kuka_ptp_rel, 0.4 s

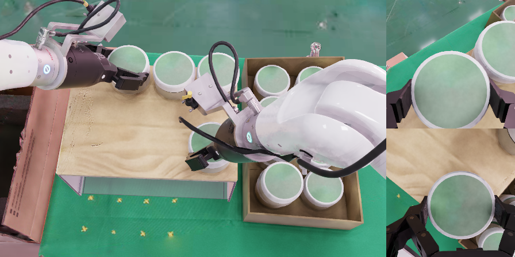R joints 118 -77 -88 74 -95 -73 111, 513 5 236, 28 25 -93, 64 -77 -1, 83. L joints -107 63 76 -37 83 57 -57, 677 173 238, 50 -36 -79, -58 -81 0, 84. Camera 235 28 969, 39 1 -92, 4 -100 0

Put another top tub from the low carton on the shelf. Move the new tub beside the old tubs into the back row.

R: PTP_REL {A1 -0.27, A2 -0.21, A3 -0.10, A4 -0.13, A5 -0.22, A6 0.20, A7 0.08}
R: GRIP(69.9)
L: PTP_REL {A1 0.30, A2 0.25, A3 0.02, A4 0.06, A5 0.11, A6 -0.37, A7 -0.08}
L: GRIP(69.7)
